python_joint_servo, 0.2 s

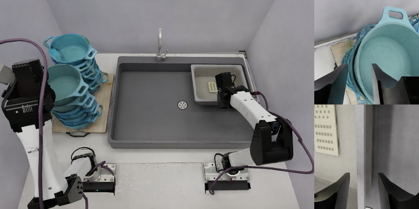R joints 7 80 52 -39 30 102, 322 -313 120, 38 -45 -81, -90 0 -43, 37. L joints 13 57 95 -73 -36 -41, 182 434 405, 48 73 -48, 88 -37 31, 33. Camera -190 30 975, 50 -2 -87, -1 -100 2
right.servo_j([0.127, 1.402, 0.901, -0.684, 0.526, 1.783])
right.gripper.move(0.037)
left.servo_j([0.232, 0.999, 1.650, -1.272, -0.635, -0.723])
left.gripper.move(0.033)

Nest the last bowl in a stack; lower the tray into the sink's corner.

right.servo_j([0.172, 1.307, 0.955, -0.876, 0.547, 1.838])
left.servo_j([0.225, 1.010, 1.664, -1.281, -0.636, -0.728])
